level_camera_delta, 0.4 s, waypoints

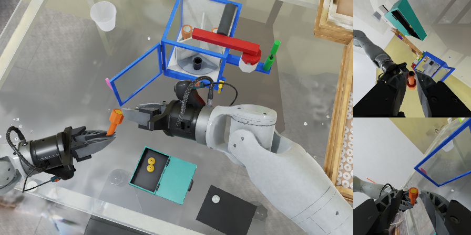R -90 665 250, -89 33 32, 45 76 46, 41. L -151 726 218, 95 3 30, -26 62 74, 14. Camera 834, 0 94 34, 100 0 0

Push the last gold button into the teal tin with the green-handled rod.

R626526548514510468501 L500500500500500500486
